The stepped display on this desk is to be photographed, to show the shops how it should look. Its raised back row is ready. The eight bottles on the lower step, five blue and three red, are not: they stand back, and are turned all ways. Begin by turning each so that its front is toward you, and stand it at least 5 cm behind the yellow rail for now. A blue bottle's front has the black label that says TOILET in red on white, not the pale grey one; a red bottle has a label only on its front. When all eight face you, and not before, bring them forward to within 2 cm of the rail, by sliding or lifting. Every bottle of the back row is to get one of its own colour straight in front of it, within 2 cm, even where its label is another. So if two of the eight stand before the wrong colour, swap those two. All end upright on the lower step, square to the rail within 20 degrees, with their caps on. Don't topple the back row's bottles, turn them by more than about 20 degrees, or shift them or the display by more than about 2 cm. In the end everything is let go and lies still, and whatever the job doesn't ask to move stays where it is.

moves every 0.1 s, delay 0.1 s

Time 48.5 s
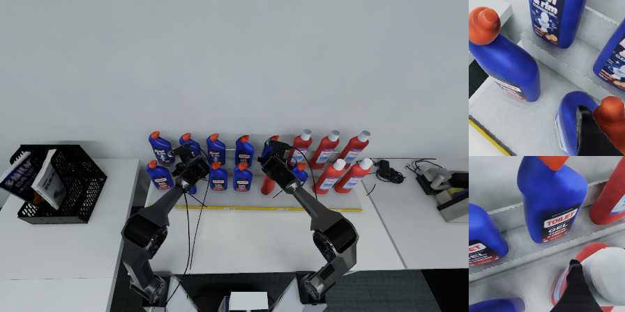C552 R552672379526573563594497465040 L449680375454571553578505562030

R499481500504499501490 L502483502504502499490
R499481500505499501490 L502483503504502499490
R499481500505499501490 L503483503505502499490
R499482501504499501490 L502484502504502499490
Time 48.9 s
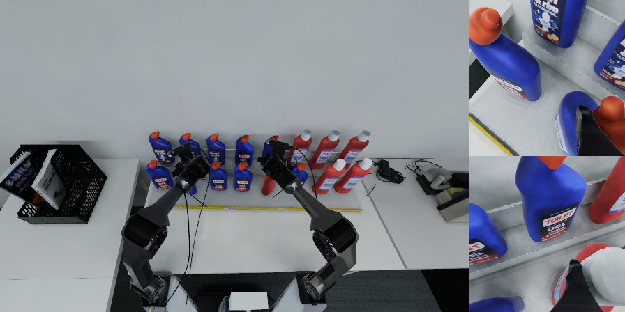C552 R552672378526573563594497465040 L449679375454571553578504562030

R500483501504499501490 L500488501503501499490
R500486500504499501490 L500491502
R500491500 L500495501
R500496500
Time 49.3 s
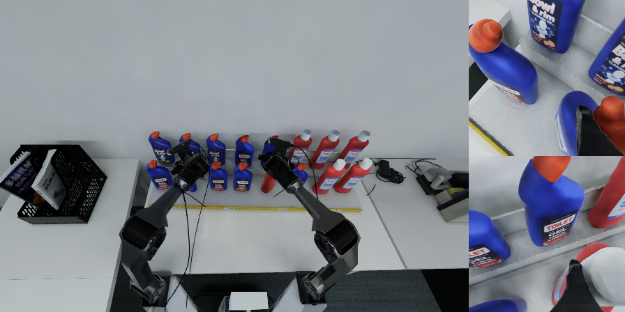C552 R552668378525572565594499465040 L449676376455570555579502562030

hold
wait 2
R499503501499495501490 L501503501500506499490
R499505501499491502490 L502505501500510499490
R496505501499479502490 L505504503501524499490
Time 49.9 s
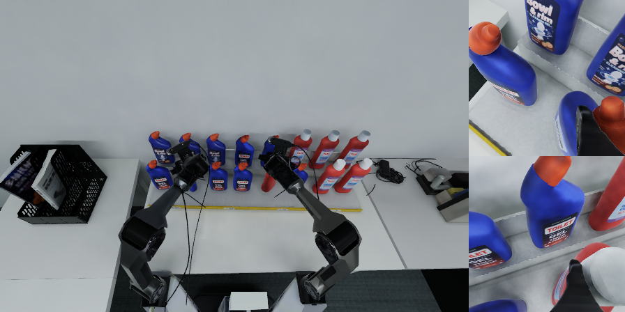C552 R552667379523571566595499468040 L449675376457570557581502559030

R495504501500471502490 L506504503501534498490
R494500502501464502490 L508501504502542498490
R492497503503461503490 L510498505503545498490
R491495504504462503490 L510495506504541498490
